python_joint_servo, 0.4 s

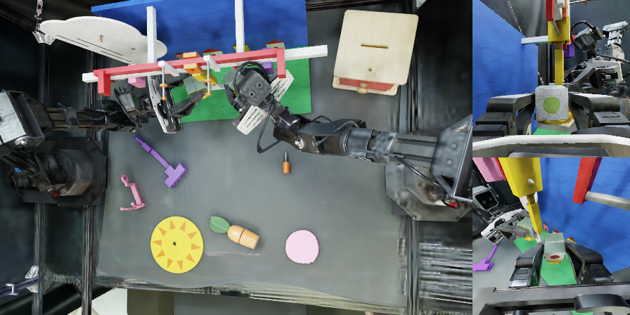R joints -15 1 42 -129 34 144, 203 -38 172, 63 72 -30, 75 -66 0, 37. L joints 31 26 50 13 -96 -3, 197 47 168, 29 -90 32, -95 -30 0, 36. Camera 1 -209 875, 5 23 -97, 1 -97 -23
right.servo_j([-0.254, 0.012, 0.734, -2.259, 0.600, 2.514])
right.gripper.move(0.037)
left.servo_j([0.542, 0.454, 0.865, 0.220, -1.677, -0.059])
left.gripper.move(0.036)

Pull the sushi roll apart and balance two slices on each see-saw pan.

right.servo_j([-0.260, 0.012, 0.740, -2.281, 0.595, 2.530])
right.gripper.move(0.053)
left.servo_j([0.542, 0.461, 0.859, 0.221, -1.690, -0.050])
left.gripper.move(0.052)
